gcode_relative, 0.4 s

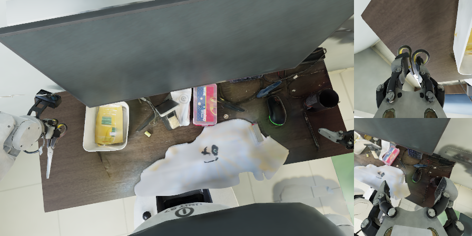R 255 -447 302, 76 32 -57, 38 -93 -2, 120. L 420 403 100, 18 6 -98, -49 -86 -14, 15. Camera 218 -3 902, 19 -4 -98, -20 -98 0

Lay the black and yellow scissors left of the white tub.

T2 G91 G1 X30.4 Y-0.4 Z-33.3 A2.1 B-0.2 C5.9 S0.0
